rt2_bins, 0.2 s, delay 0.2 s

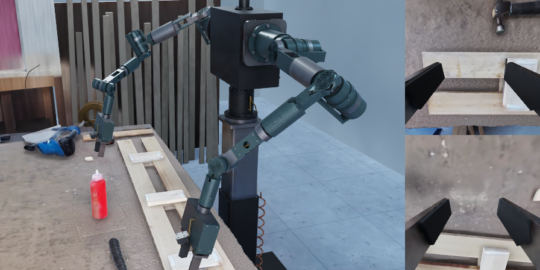R 595 -273 123, 25 2 -97, 10 -99 1, 62. L 457 627 130, 29 0 -96, -2 -100 -1, 80. Base. Head 0 55. Camera 746 1636 878, -29 -89 -34, -95 31 0

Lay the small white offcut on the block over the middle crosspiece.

0 135 83 122 128 127 115 61 128 128 128 128 128 128 0 128 128 128 128 128
